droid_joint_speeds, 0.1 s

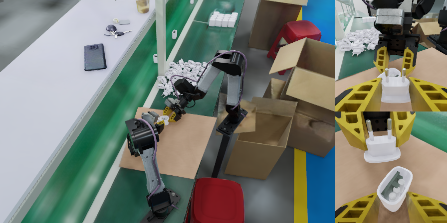R joints 19 99 28 28 -49 -37, 269 -83 42, 20 87 -45, 98 -21 2, 32. L joints -31 119 39 65 61 11, 270 -19 83, -5 -99 -12, -100 5 2, 32. Camera -261 598 1102, 40 -51 -76, -79 -61 0

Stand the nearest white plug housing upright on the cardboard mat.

[-0.02, 0.01, 0.01, -0.01, -0.02, -0.02, 0.71, -0.01, 0.00, -0.01, 0.01, -0.01, -0.01, 0.72]
